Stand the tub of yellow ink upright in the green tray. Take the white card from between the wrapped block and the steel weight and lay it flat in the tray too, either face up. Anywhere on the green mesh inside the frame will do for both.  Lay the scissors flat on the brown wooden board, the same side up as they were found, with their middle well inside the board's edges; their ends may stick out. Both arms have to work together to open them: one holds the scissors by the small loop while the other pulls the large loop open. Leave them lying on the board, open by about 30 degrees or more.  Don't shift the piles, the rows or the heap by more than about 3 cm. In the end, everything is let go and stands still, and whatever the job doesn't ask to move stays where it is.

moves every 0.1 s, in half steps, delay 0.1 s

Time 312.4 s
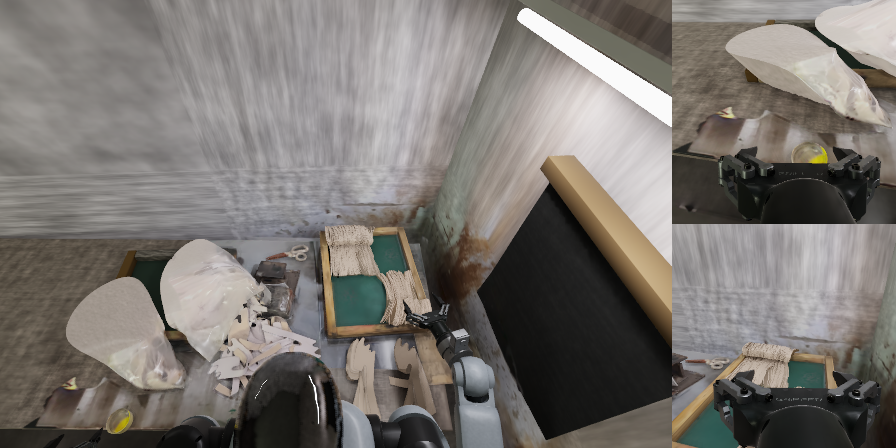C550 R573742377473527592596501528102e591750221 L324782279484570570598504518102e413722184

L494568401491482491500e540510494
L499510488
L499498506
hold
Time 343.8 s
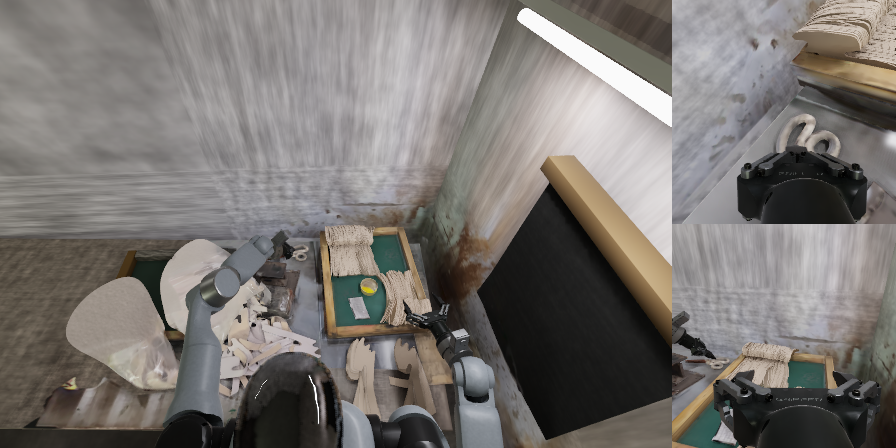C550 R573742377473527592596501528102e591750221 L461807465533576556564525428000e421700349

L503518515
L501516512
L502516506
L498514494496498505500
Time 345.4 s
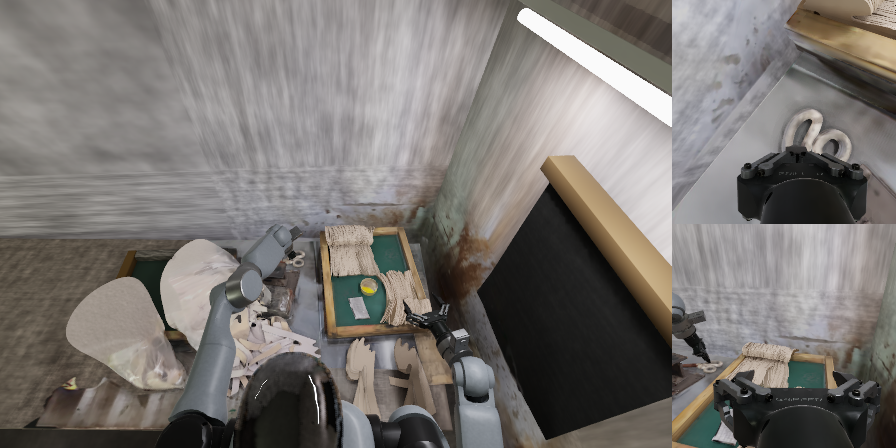C550 R573742377473527592596501528102e591750221 L457809458504591541564529429000e435697350

L498482484
L500480493503506498515
L499478498508514494515
L494486499507512495513
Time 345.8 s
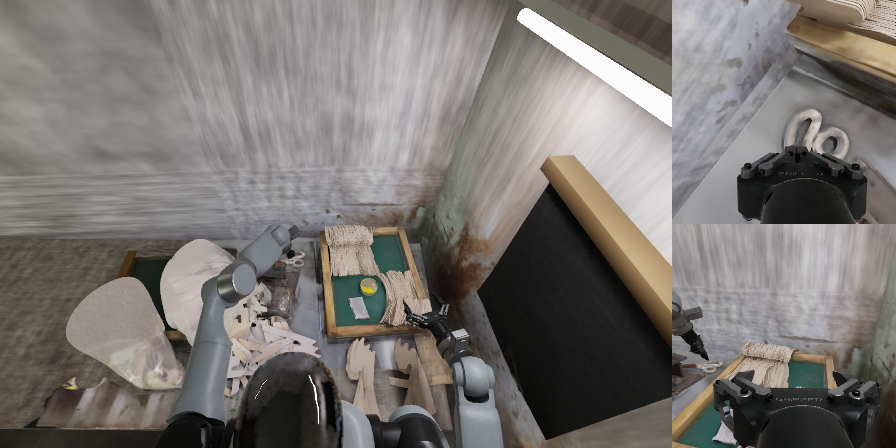C550 R573742377473527592596501528102e591750221 L456803458508589544561531427011e430691350

L496490498505516494514
L500490500510522490511
L490494500508512494507
L494504495
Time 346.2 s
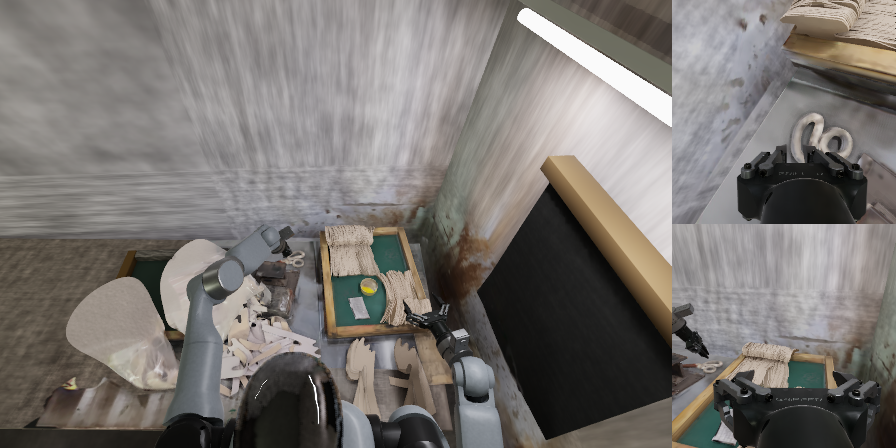C550 R573742377473527592596501528102e591750221 L454801459517586548555533423024e424687350

L507506493
L503502498
hold
hold
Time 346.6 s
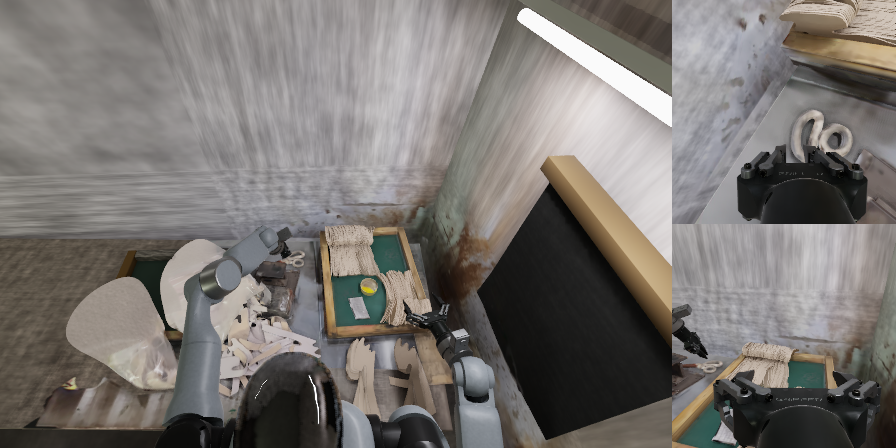C550 R573742377473527592596501528102e591750221 L455801458517586548554532422024e423687349

hold
L504508502
L507516507500500497500
L506520508
L503516510
L504508509500500497500
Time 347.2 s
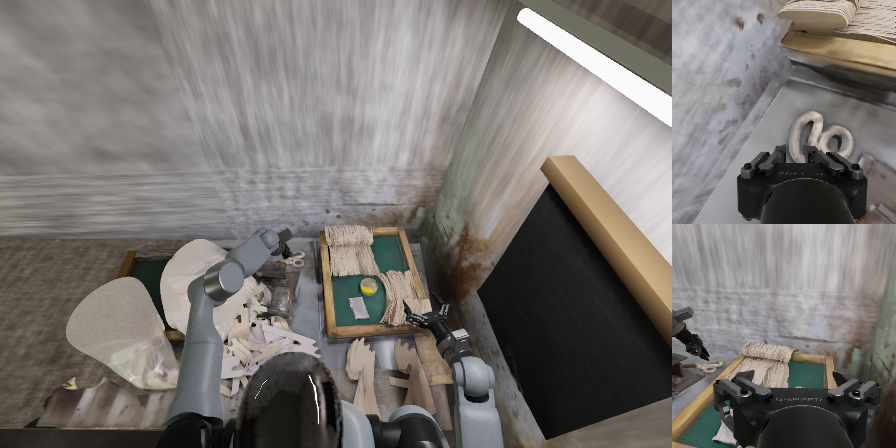C550 R573742377473527592596501528102e591750221 L456804459518586548555532422024e425691350

L503508508
L500510507500498497500
L503512508e494522499
L505510507502500496500e494522499
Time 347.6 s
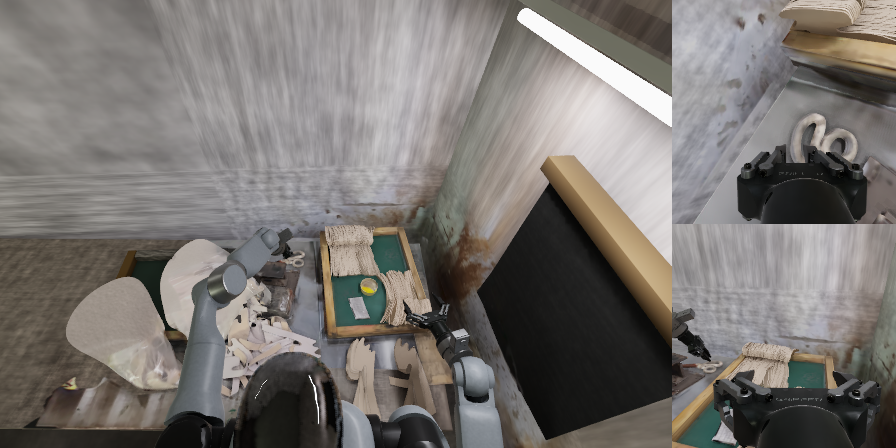C550 R573742377473527592596501528102e591750221 L457806461520585548555531422024e426694350

L501510504
L496508505
L498510504
L502510503
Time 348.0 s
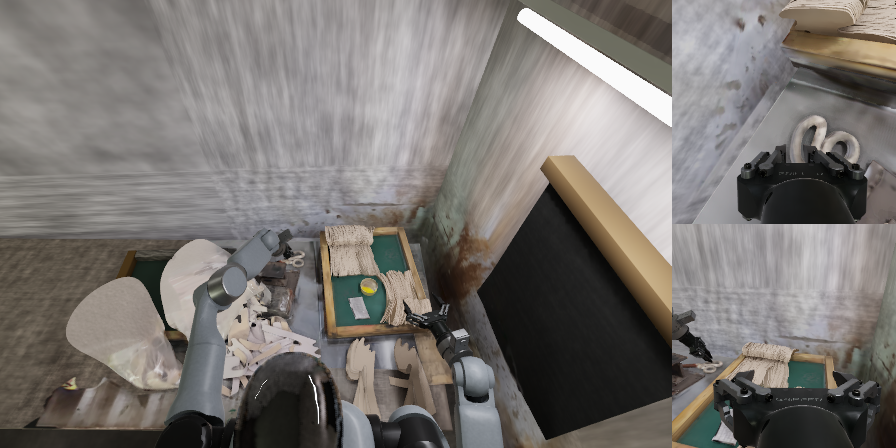C550 R573742377473527592596501528102e591750221 L457808462521585549556531423024e426697350

L501510504
L501510504
L499508506
L498506504
